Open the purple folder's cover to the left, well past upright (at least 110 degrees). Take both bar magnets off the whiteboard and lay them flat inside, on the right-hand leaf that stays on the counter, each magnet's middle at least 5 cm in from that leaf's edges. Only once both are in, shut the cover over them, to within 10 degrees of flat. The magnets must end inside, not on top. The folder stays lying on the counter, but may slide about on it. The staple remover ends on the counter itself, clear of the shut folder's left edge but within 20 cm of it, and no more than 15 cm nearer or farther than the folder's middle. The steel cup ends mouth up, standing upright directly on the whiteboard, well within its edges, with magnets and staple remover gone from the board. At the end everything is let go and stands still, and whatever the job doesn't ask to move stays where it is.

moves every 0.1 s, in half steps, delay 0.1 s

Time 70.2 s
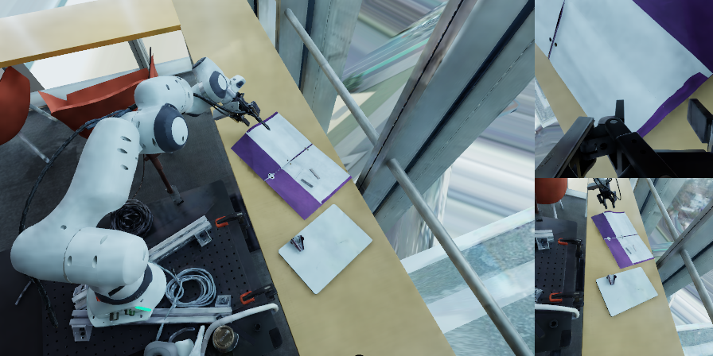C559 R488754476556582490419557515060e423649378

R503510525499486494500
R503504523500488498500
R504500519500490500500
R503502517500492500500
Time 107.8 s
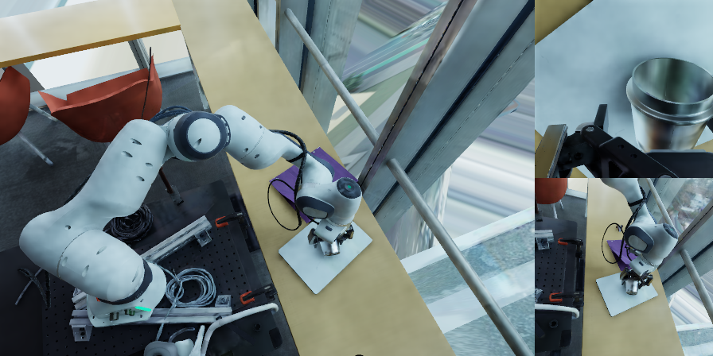C559 R555763340500599486599502513088e457634363

R528514504495500495500
R525512507
R524512511498500498460
R520514512498500498460
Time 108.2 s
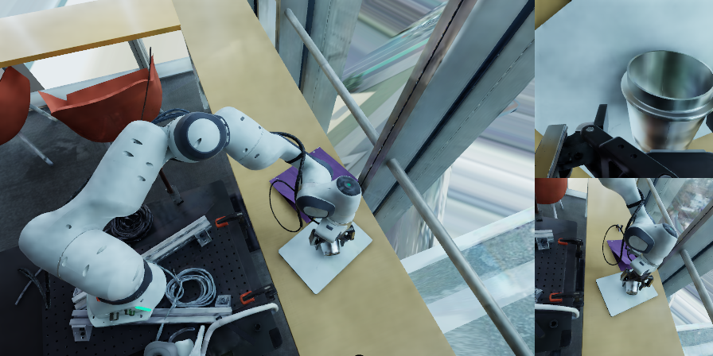C559 R557763339501599483599501513086e457636363

R515512507500500498460
R510510502500500500460
R506506499502500500460
R502506500502500500460
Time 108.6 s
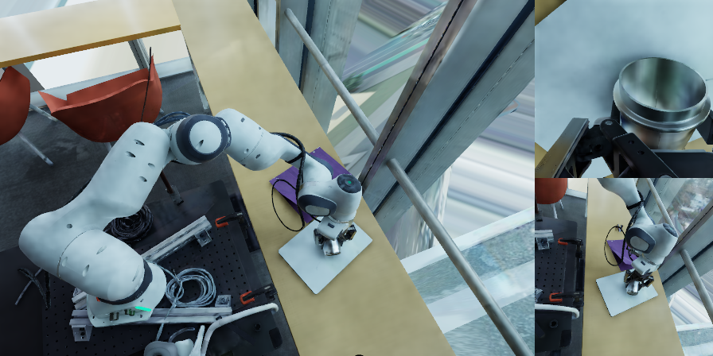C559 R559764340503598482599500513066e457638363

R500506500502500500460
R498506500
R498506502
R498506502
R498506502
R498506502
R496506501
R496506501
R496506501
R496506501
R496506501
R496506501
R496506501
R495480503518500504490
R495454505536500505490
R492448511560500508490
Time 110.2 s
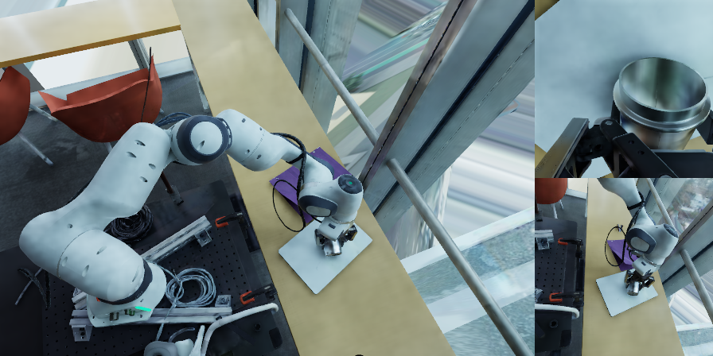C559 R560764340502599483599500513066e459637362

R486444518579500512490
R478444528597500514490
R474446538607500514490
R475446542614500511490
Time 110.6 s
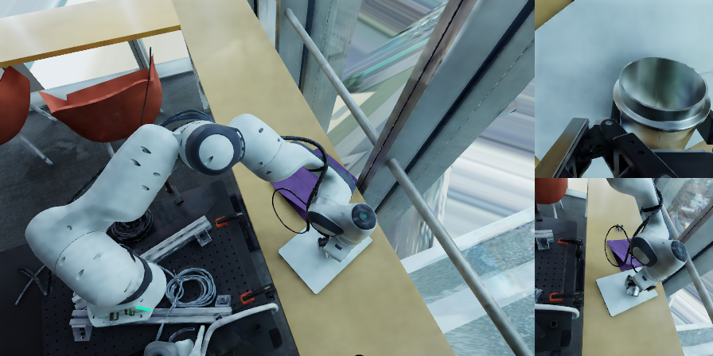C559 R560762339497599516599501512066e468629351

R477448544615502509490
R481452543609502506490
R487456542605502505490
R494462542593502503490
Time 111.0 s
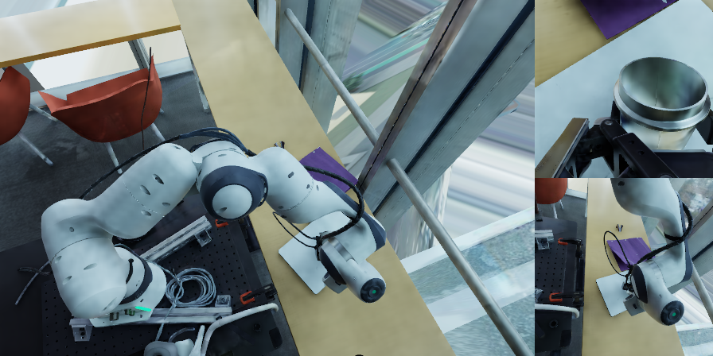C559 R556758341490576565599503511066e481626329

R499472536583502503490
R500490531565500503490
R500504529551500502490
R501518527535498501490
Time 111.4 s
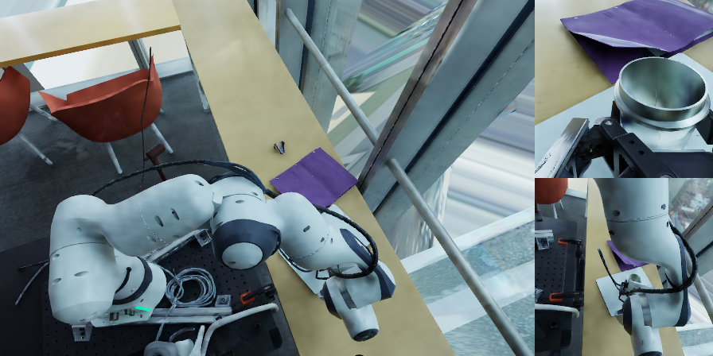C559 R555754343490544589599501510066e488634312

R503524525523498498490
R503522523515498499490
R502516519511498498490
R501508516508500500490
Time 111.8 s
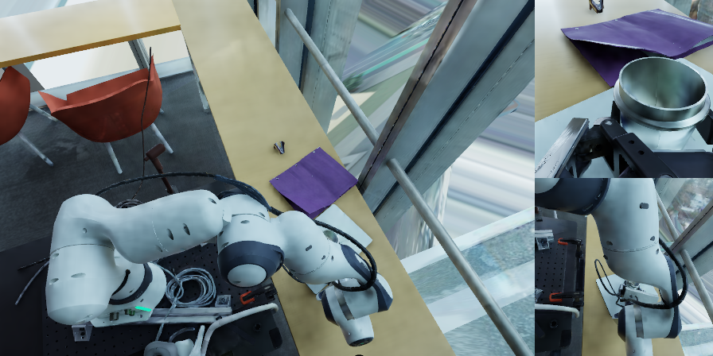C559 R555759345490535593599501510066e490642307

R501504515506500499490
R500500512506500499490
R500498512506500499490
R498496510506502499490
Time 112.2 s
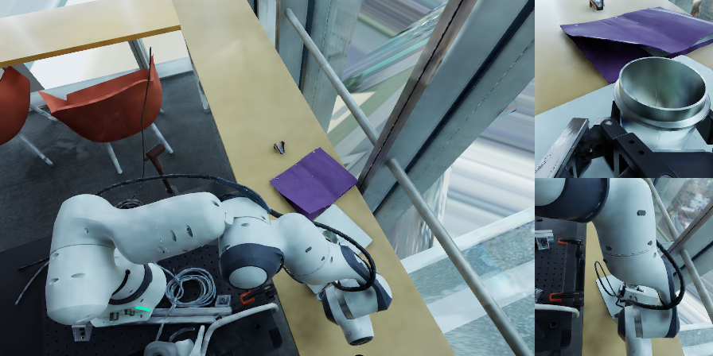C559 R555761345489535593599500511066e490645307

R498496510506502499490
R498496510506502499490
R496496509506502501490
R496496509506502501490
R496496509
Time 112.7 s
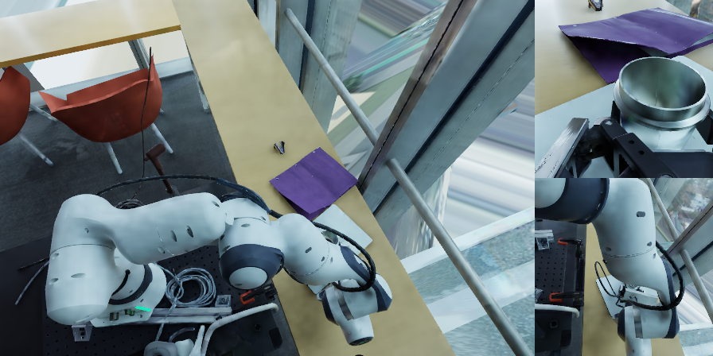C559 R556761345490534593599500510066e490645307

R496496507
R497498504
hold
hold
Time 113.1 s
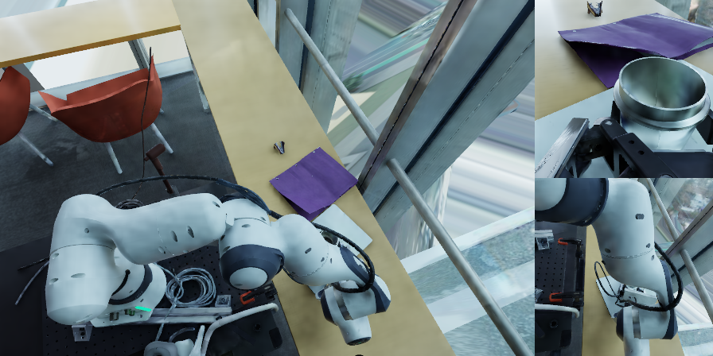C559 R555760346491532594600501510066e490646307

hold
hold
R498500500498498500522
R498500500498498500522
R498500500498498500522
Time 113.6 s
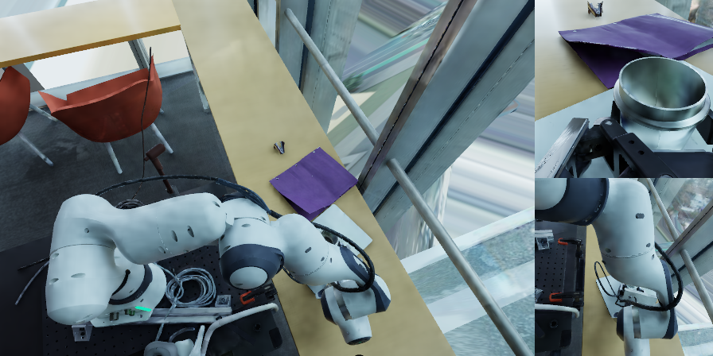C559 R555760347490532594599500510070e490646307

R500500500500500500514
R500500500500500500505
hold
hold
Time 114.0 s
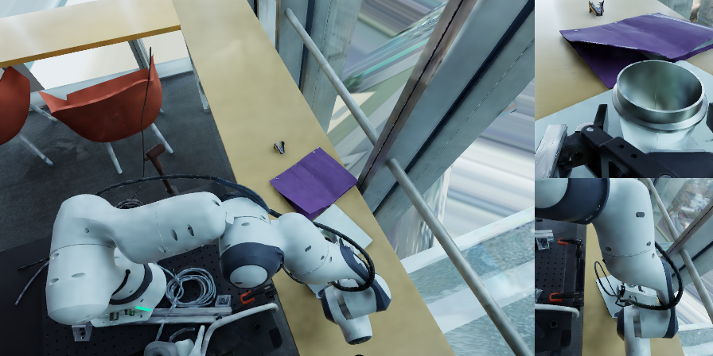C559 R555760347490532594599500511088e490646308

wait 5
R502484478
R504468458
R506450440498500500500
R508436430496500499500
R504418431488500500500
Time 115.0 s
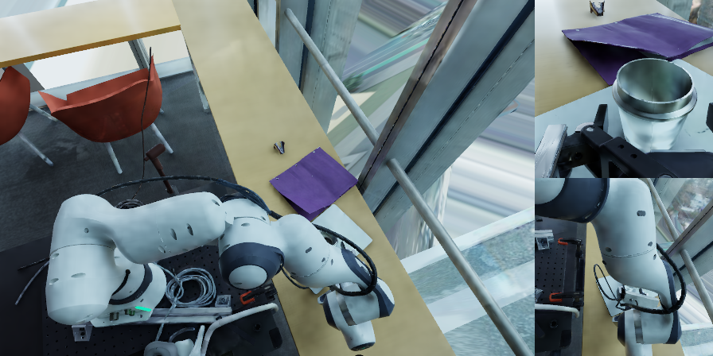C559 R556757341490533594599500511088e490644307

R497404434480500500500
R490400449473500501500
R485402462467500501500
R480426480471500502500
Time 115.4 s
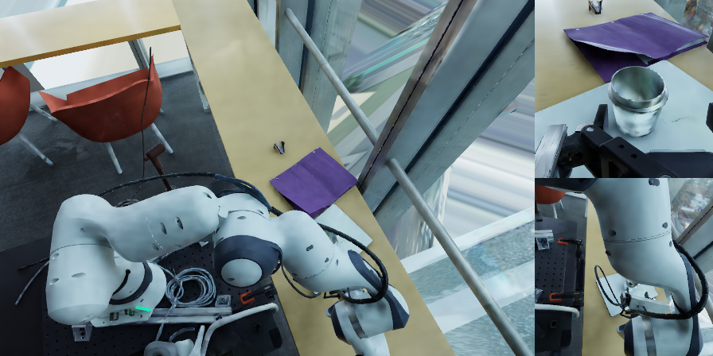C559 R560745331491540591599497511088e489635306

R478448489475502503500
R474474497483502505500
R475492495487502505500
R479502494491502506500
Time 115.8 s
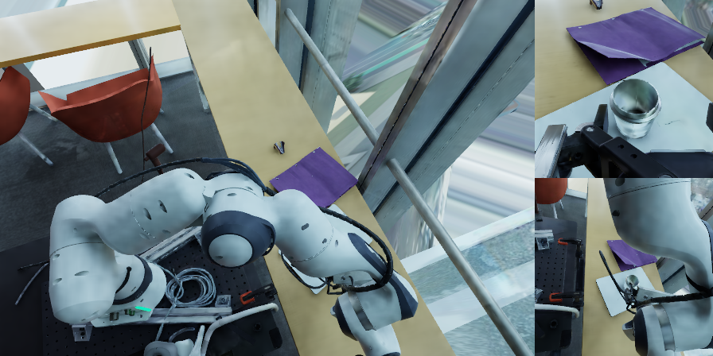C559 R559737329491548587599497511088e486624311

R483504493491502504500
R485502493493502505500
R489500496493500505500
R490496500495500503500
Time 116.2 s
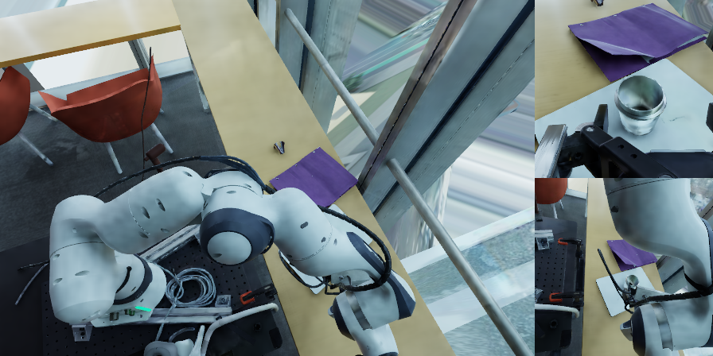C559 R558738329491550586599499511088e486623311

R495494503
R497496505
hold
hold
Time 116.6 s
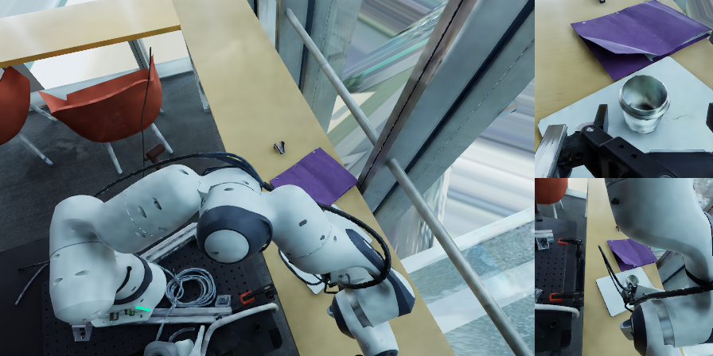C559 R557737329491551585599500511088e485621312

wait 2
R503502496
R505500497
R505500497
R505500497
R505500497
R504500499
R504500499
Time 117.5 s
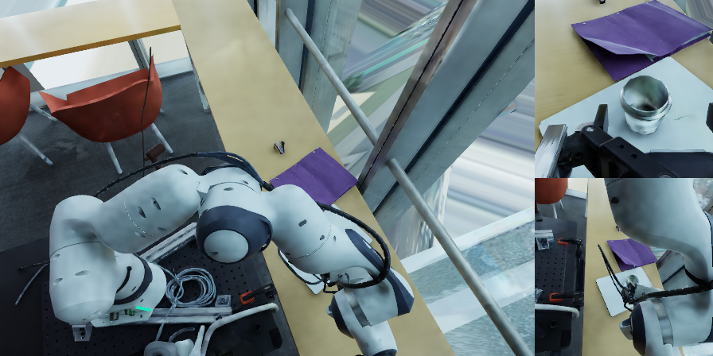C559 R557737329491551585599500511088e485621312

hold
hold
hold
hold
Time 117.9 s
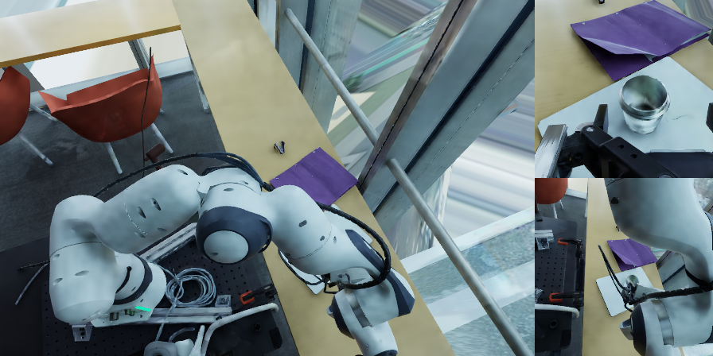C559 R557737329491551585599500510088e485621311

hold
hold
R498504500
R498504500
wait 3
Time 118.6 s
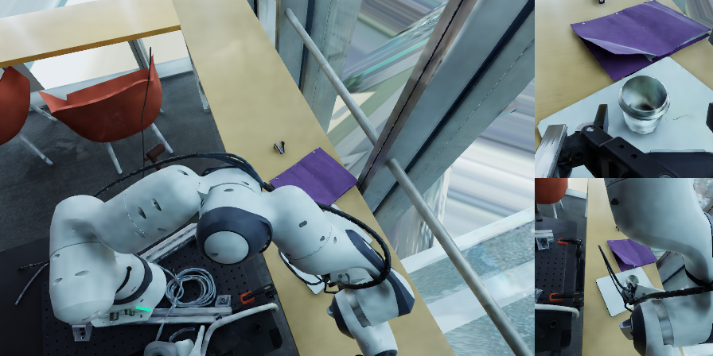C559 R557737329491551585599500511088e485621311

hold
hold
hold
hold
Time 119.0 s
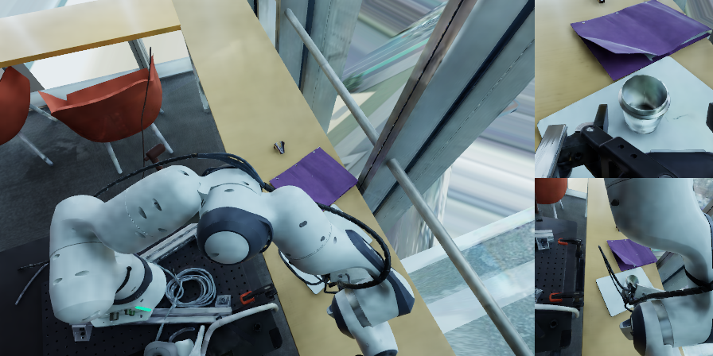C559 R557737329491551585599500511088e485621311

hold
hold
hold
hold
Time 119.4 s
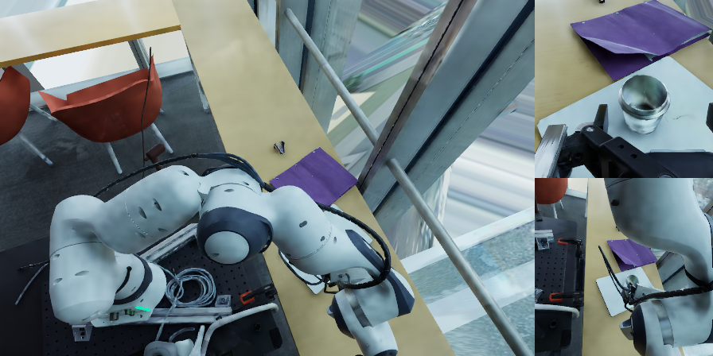C559 R557737329491551585599500511088e485621311

done
